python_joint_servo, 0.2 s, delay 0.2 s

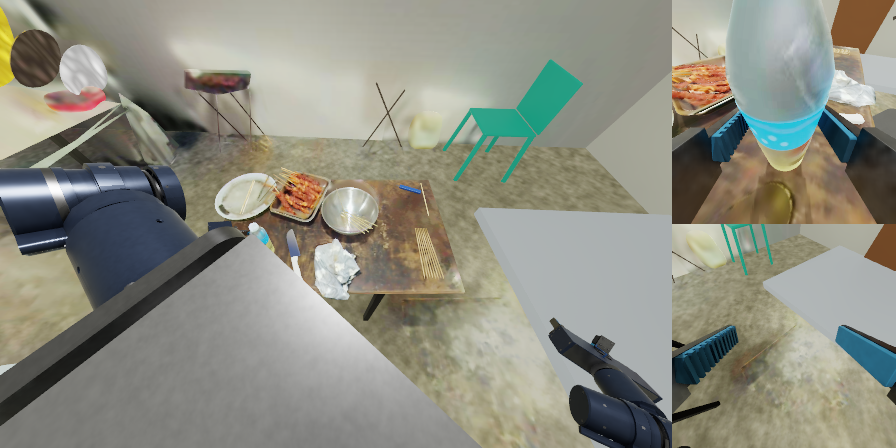R joints 112 -91 72 75 -11 -49 -158, 648 -398 139, 76 2 -65, 2 -100 -1, 92. L joints -59 -94 23 -96 -92 88 99, 250 539 124, 83 -36 -42, -40 -92 0, 57. Torso joints 541. Base. Head 41 56. Camera 133 54 821, 42 37 -83, 66 -75 0
right.servo_j([1.954, -1.590, 1.264, 1.308, -0.183, -0.852, -2.760])
right.gripper.move(0.092)
left.servo_j([-1.029, -1.641, 0.410, -1.681, -1.608, 1.535, 1.733])
left.gripper.move(0.057)
torso.move(0.541)
base.move(0.000, 0.000, 0.000)
head.move(0.717, 0.969)

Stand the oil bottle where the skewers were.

left.servo_j([-1.019, -1.656, 0.398, -1.762, -1.611, 1.544, 1.667])
left.gripper.move(0.044)
head.move(0.716, 0.968)
